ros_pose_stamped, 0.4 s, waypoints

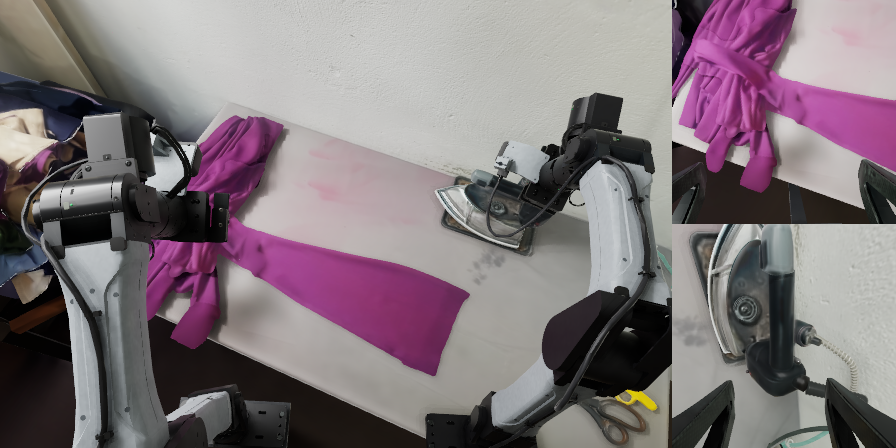R 428 -321 218, 42 -10 -90, 82 -39 42, 60. L 269 274 317, 47 -1 -88, 1 -100 1, 98. Camera -14 50 843, 47 1 -88, 5 -100 2
right_pose: {position: {x: 0.4280, y: -0.3212, z: 0.2182}, orientation: {x: 0.818, y: 0.531, z: 0.153, w: 0.159}}
right_gripper: {position: 0.0598}
left_pose: {position: {x: 0.2689, y: 0.2736, z: 0.3174}, orientation: {x: 0.971, y: 0.004, z: 0.241, w: 0.004}}
left_gripper: {position: 0.0982}

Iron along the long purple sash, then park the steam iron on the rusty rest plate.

right_pose: {position: {x: 0.4279, y: -0.3220, z: 0.2153}, orientation: {x: 0.817, y: 0.534, z: 0.150, w: 0.156}}
right_gripper: {position: 0.0605}
left_pose: {position: {x: 0.2688, y: 0.2736, z: 0.3174}, orientation: {x: 0.971, y: 0.004, z: 0.241, w: 0.004}}
